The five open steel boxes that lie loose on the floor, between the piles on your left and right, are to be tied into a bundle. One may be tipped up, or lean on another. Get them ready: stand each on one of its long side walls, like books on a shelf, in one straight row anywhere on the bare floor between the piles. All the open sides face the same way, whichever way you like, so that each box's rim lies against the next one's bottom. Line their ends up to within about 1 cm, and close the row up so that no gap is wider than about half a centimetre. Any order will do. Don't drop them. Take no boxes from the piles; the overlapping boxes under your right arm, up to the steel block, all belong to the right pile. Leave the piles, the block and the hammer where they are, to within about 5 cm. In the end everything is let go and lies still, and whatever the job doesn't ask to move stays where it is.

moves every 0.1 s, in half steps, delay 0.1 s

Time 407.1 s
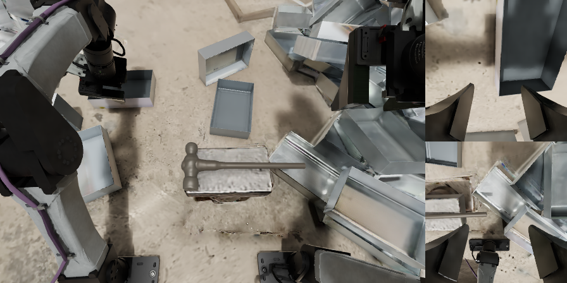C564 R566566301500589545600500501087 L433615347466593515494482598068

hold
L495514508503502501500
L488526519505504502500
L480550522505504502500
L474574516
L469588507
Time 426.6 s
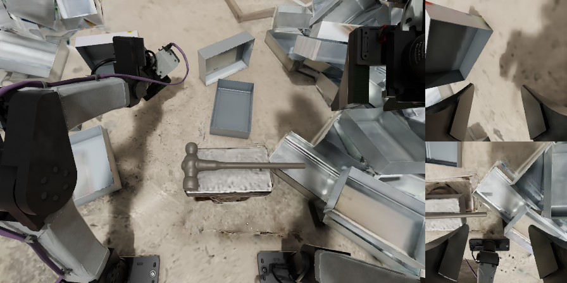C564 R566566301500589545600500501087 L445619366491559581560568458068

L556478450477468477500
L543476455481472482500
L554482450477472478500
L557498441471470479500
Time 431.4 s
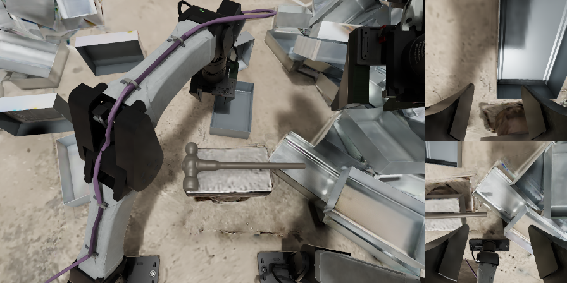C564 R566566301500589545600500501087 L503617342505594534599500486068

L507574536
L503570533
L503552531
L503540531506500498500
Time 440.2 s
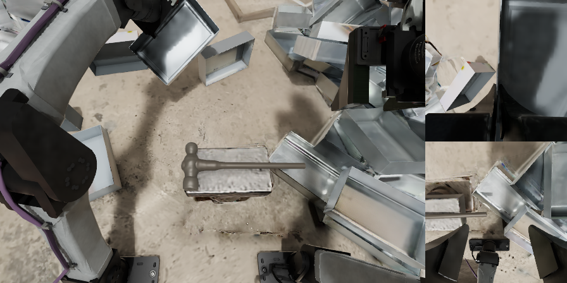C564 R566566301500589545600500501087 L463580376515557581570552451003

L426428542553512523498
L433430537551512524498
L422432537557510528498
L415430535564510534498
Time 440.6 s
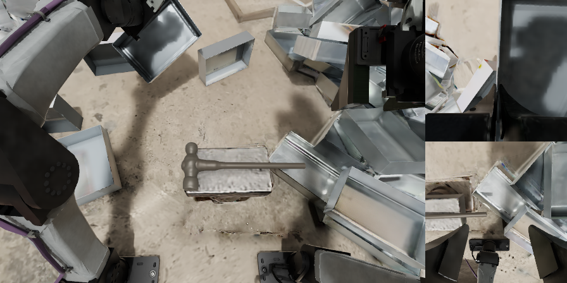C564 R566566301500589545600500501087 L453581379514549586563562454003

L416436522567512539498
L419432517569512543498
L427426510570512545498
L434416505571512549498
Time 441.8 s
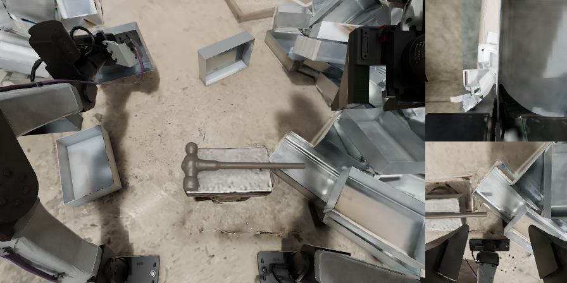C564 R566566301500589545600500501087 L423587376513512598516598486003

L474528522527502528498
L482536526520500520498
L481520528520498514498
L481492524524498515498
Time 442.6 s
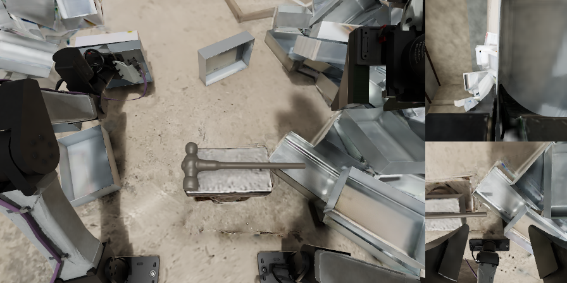C564 R566566301500589545600500501087 L419604382514508599506599491003

L484482514524498513498
L484478510524498513498
L484478510524498513498
L484482510524498513498
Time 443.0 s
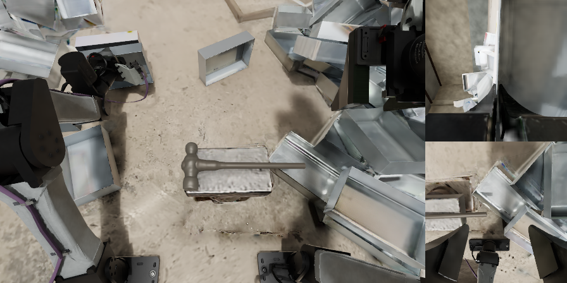C564 R566566301500589545600500501087 L419607383514507599505600492003

L484486508521498511498
L485492505519498510498
L485498505516498509498
L485504505514498510498
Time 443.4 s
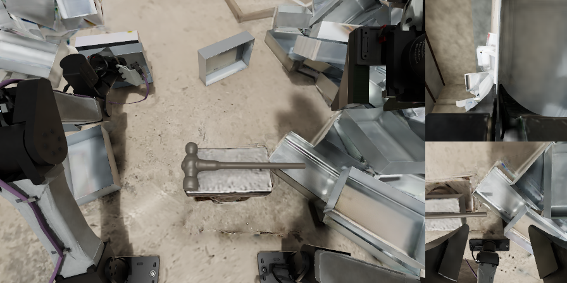C564 R566566301500589545600500501087 L419607384514505599504600495003

L485504505513498508498
L485502505513496508498
L484502504512496509498
L484502504511496507498
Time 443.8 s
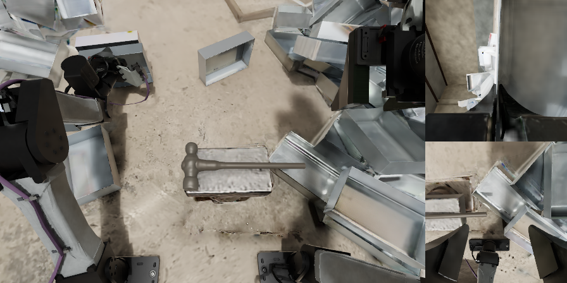C564 R566566301500589545600500501087 L419607384515503599503600496003

L484502504511496507498
L484502504511496507498
L484500504508496505498
L485500501506496504498
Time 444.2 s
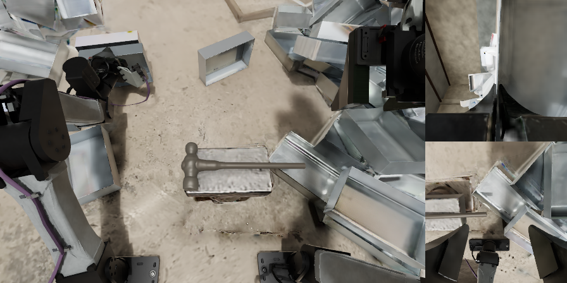C564 R566566301500589545600500501087 L419608385515501599501600499003

L487498498
L489498498
L491496499
L494496500
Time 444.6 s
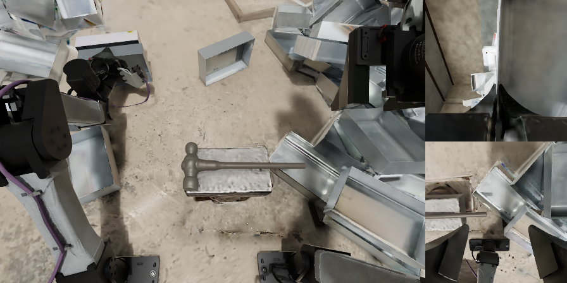C564 R566566301500589545600500501087 L418608385514500599500600500003

L496496499
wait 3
L494500506
L489500510
L489500510
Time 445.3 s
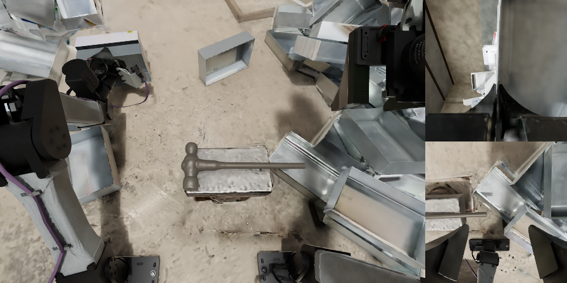C564 R566566301500589545600500501087 L417608385514499599500600501003

L489502510
L491502510
L493502511497500499498
L498502511
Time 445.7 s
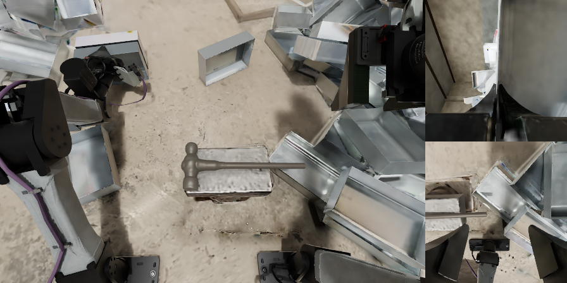C564 R566566301500589545600500501087 L414608386512498599499600502003

L500502513
L501500515
L503498514500502500498
L503500509
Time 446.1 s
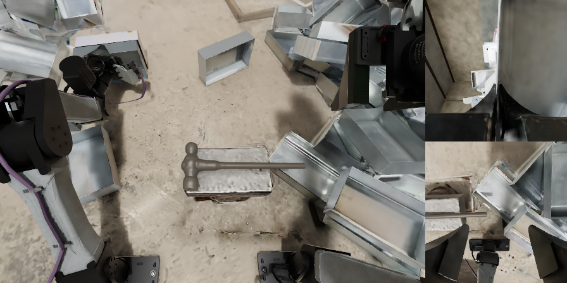C564 R566566301500589545600500501087 L413608388512499599500600501003

L505500507
L504500505
L504500505
L506500504
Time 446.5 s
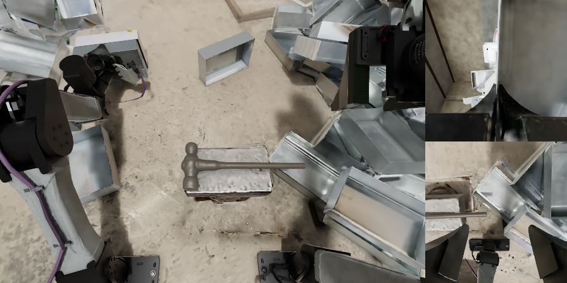C564 R566566301500589545600500501087 L413608388512499599500600501003

L505500502
L505500502
L505500502
L504500501
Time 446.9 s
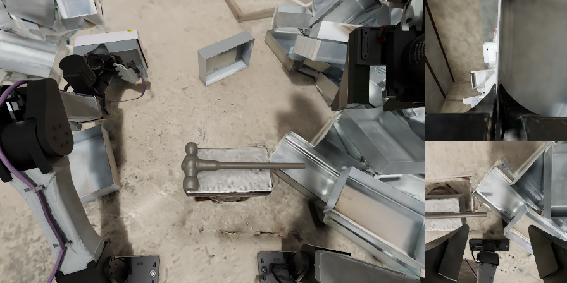C564 R566566301500589545600500501087 L413608389512499599500600501003

L504500501
L504500501
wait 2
L502500499500500500540
L502500499500500500540
L502504499497500499540
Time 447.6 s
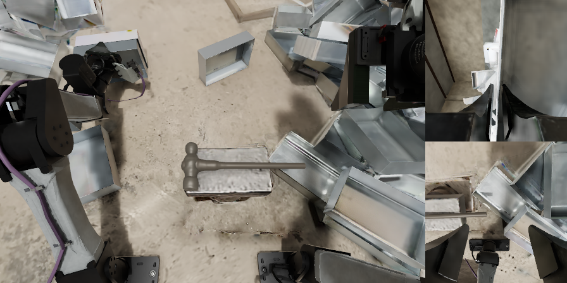C564 R566566301500589545600500501087 L413606389512497599500600503026

L503520497493500498527
L502524495490500497522
L501524496492500496510
L501524496492500496500
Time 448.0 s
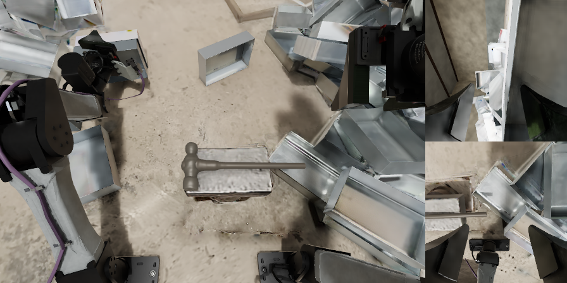C564 R566566301500589545600500501087 L413605389512495599499600505067

L501524496492500496500
L502524495493500498500
L500520483493500498500
L499512473497502499500
L496496455
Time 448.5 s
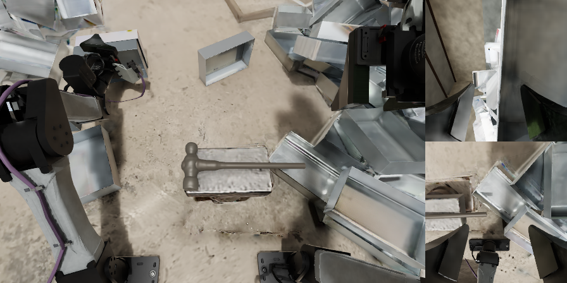C564 R566566301500589545600500501087 L413609388512499599500600501067

L493468441510502503500
L486448426514502503500
L480438420516500503500
L484438444516502503500
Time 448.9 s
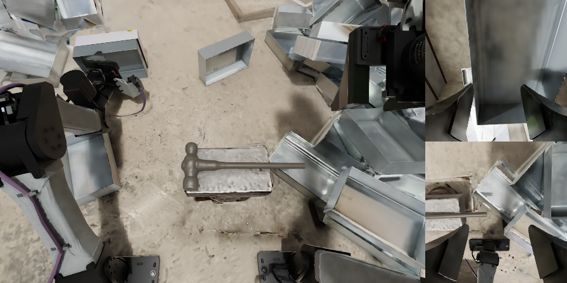C564 R566566301500589545600500501087 L413616378512506599502600494067

L484444444509496495500
L482450438500492487500
L482454438498490484500
L471454443494482477500
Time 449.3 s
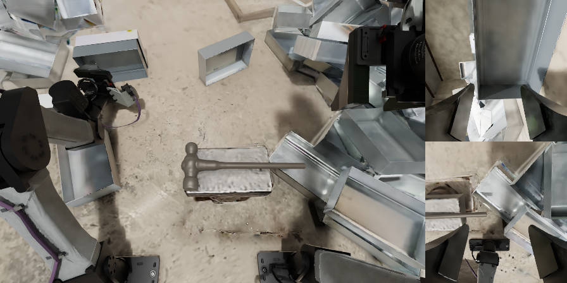C564 R566566301500589545600500501087 L411615367509508599505599491067

L464470443487476469500
L463482439477470461500
L458482438476464458500
L458482443476462458500
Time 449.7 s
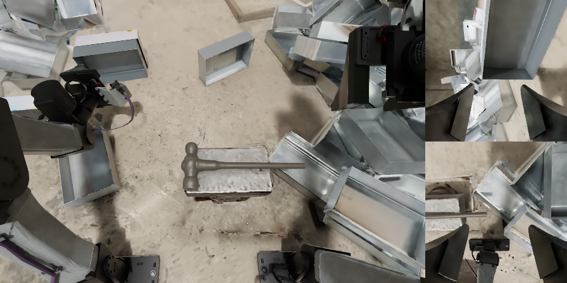C564 R566566301500589545600500501087 L409611359503513599516598486067

L461490440476462458500
L464498436476460458500
L468502431475460456500
L471502427476460458500
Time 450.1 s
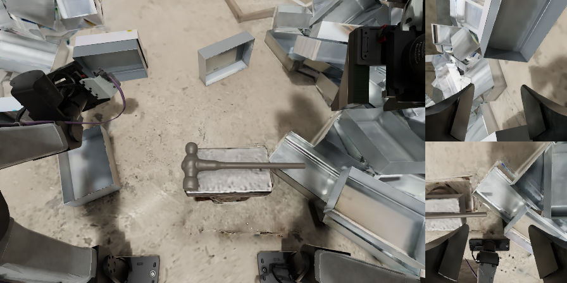C564 R566566301500589545600500501087 L404606351490525596538590480067

L475500424478460457500
L478500421478460457500
L480502420478460457500
L483502419479460459500
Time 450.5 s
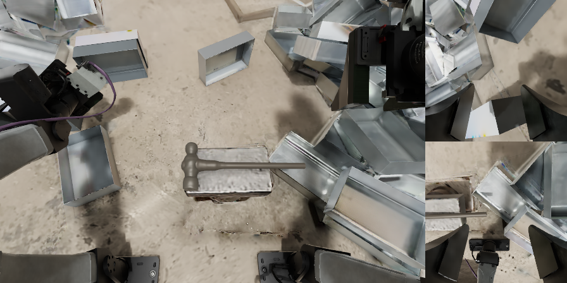C564 R566566301500589545600500501087 L402605341480538590557579479067

L484498421481460460500
L485492423484460461500
L486486426484458461500
L485480429486458462500
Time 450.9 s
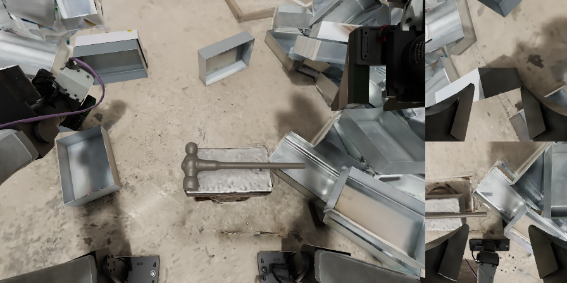C564 R566566301500589545600500501087 L401608329475553581574564481067

L487480430487460464500
L489486428487460464500
L491490429485460465500
L494492430485460465500
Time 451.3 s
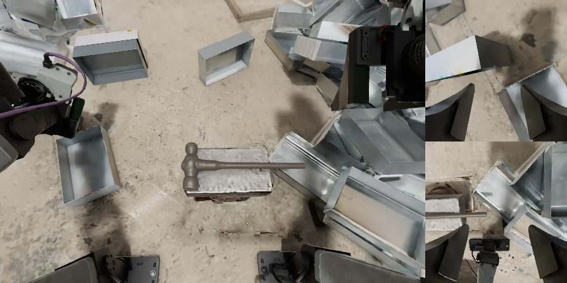C564 R566566301500589545600500501087 L400608320472563572585551489067

L497490429485460465500
L499492426485460465500
L501494425486460467500
L502496425486460467500
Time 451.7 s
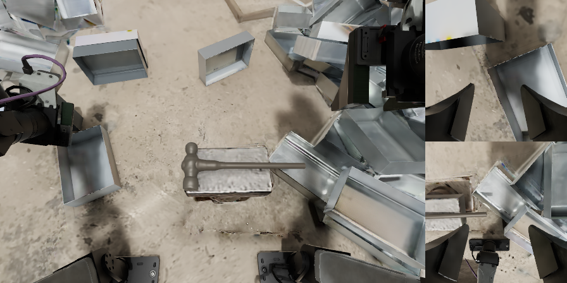C564 R566566301500589545600500501087 L399611309472576559594533502067

L507498425486462467500
L509498426486462467500
L512498428486462467500
L514490450491472476500
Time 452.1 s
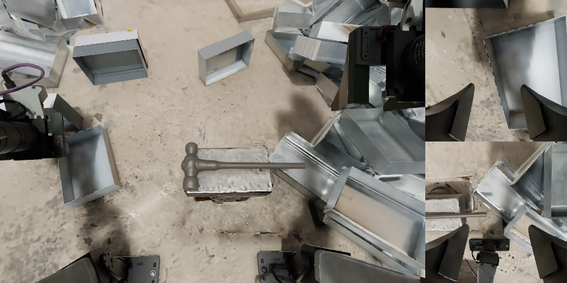C564 R566566301500589545600500501087 L399614297475585545597519518067

L514490457494476477500
L514488463496478478500
L512488462496478478500
L511486472498482482500
